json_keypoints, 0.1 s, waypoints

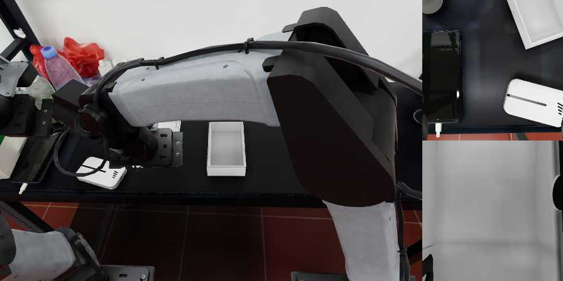R 227 140 90, 44 2 -90, 3 -100 0, 86. L 243 361 161, 50 0 -87, 0 -100 0, 97. Camera -94 -8 519, 65 6 -76, 4 -100 -4
{"right": {"points": [174.1, 138.4, 198.0, 225.0, 193.2, 90.3, 228.4, 87.4, 90.1]}, "left": {"points": [183.0, 361.1, 265.1, 243.1, 302.3, 161.3, 242.7, 419.7, 161.0]}}

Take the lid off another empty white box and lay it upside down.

{"right": {"points": [175.0, 138.0, 188.1, 229.1, 184.6, 79.5, 229.7, 84.9, 82.9]}, "left": {"points": [179.8, 361.5, 263.2, 238.0, 300.6, 159.3, 237.9, 418.8, 157.2]}}
